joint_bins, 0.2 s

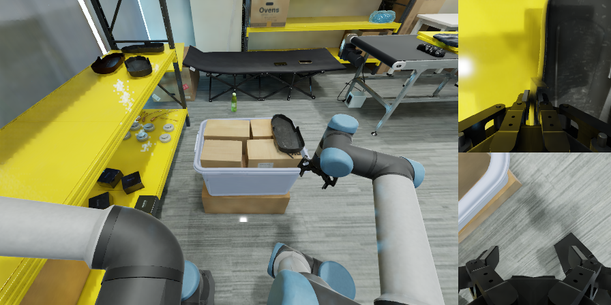R joints -204 -116 116 -89 -89 17, 331 -244 607, -1 2 -100, -65 -76 -1, 85. L joints -86 -94 69 -78 -92 -85, -159 718 846, 1 22 -97, 3 97 23, 9. Camera -120 77 1240, 69 3 -72, 2 -100 -2

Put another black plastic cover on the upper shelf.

128 128 128 128 128 128 255 128 126 138 120 128 128 11
